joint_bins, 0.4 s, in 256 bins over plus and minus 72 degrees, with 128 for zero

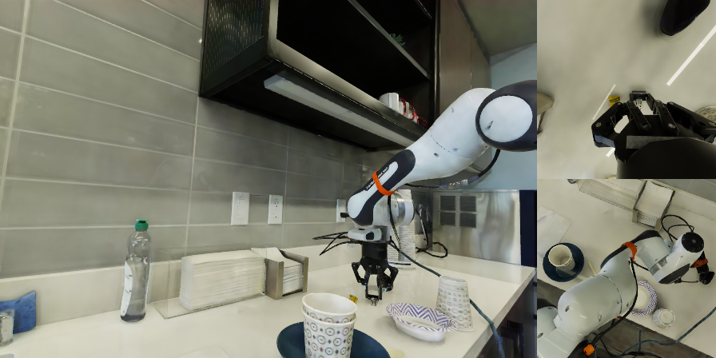R joints -8 38 -19 -90 14 127 -153, 640 -283 22, 0 0 -100, -85 -53 0, 31. Camera 232 527 295, 76 -65 8, -65 -75 6

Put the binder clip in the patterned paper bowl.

134 106 124 106 122 128 178 0
